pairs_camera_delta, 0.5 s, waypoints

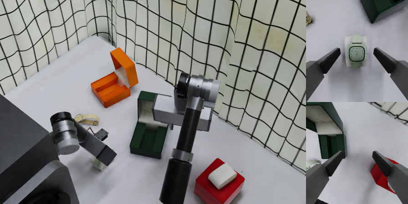R 86 79 1151, 6 41 91, 97 19 -16, 56. L -154 156 1207, 22 39 89, 76 50 -41, 64. Camera 1092, 0 -63 -78

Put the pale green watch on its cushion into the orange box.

R: position x=+0 y=+0 z=+0 grip=-1 | L: position x=-2 y=+5 z=+9 rotation rx=+0.0 ry=-0.1 rz=+0.1 grip=-39
